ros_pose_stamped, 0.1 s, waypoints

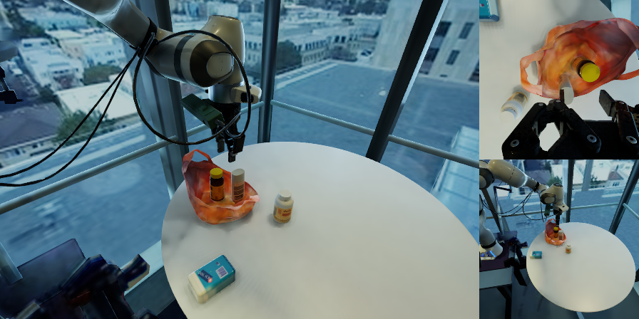R 588 33 183, 0 4 -100, 25 97 4, 58. Camera 173 -380 546, 63 55 -55, 66 -75 0
pose: {position: {x: 0.5875, y: 0.0330, z: 0.1835}, orientation: {x: -0.125, y: -0.992, z: -0.021, w: 0.004}}
gripper: {position: 0.0579}

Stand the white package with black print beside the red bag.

pose: {position: {x: 0.6069, y: 0.0171, z: 0.1632}, orientation: {x: -0.142, y: -0.990, z: -0.008, w: -0.002}}
gripper: {position: 0.0583}
